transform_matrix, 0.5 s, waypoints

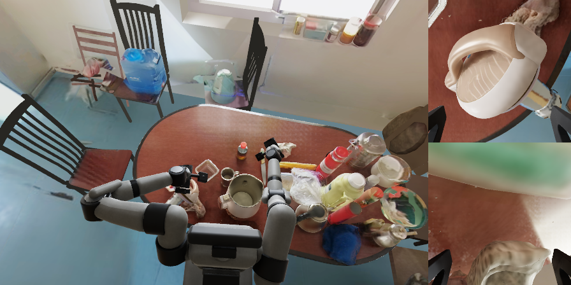R 616 -309 23, 44 -35 -83, 84 48 24, 84. L 303 184 204, -1 1 -100, -100 -1 1, 89. Camera -95 16 1287, 51 3 -86, 6 -100 -1
right matrix: -0.314 0.841 0.440 0.616 0.803 0.483 -0.349 -0.309 -0.506 0.243 -0.827 0.023; gripper: 0.084
left matrix: 0.007 -1.000 -0.012 0.303 -1.000 -0.008 0.007 0.184 -0.007 0.012 -1.000 0.204; gripper: 0.089

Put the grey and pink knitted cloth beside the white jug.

right matrix: -0.304 0.837 0.454 0.624 0.801 0.483 -0.354 -0.308 -0.516 0.256 -0.817 0.033; gripper: 0.069
